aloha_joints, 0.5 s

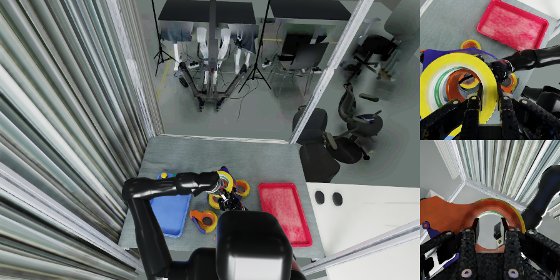R joints -25 -9 46 -81 -115 18 54, 385 29 341, 27 57 78, -89 46 -3, 34. L joints -99 31 -74 -117 10 28 -73, 343 10 408, 24 -40 -88, -86 -51 0, 22. Camera -67 69 1284, 62 3 -78, 6 -100 2
[-1.722, 0.533, -1.290, -2.045, 0.168, 0.496, -1.273, 0.25, -0.434, -0.156, 0.797, -1.410, -2.013, 0.316, 0.942, 0.39]

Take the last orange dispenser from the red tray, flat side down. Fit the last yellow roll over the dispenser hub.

[-1.598, 0.613, -1.228, -2.064, 0.215, 0.430, -1.160, 0.00, -0.432, -0.158, 0.796, -1.417, -2.012, 0.313, 0.940, 0.85]
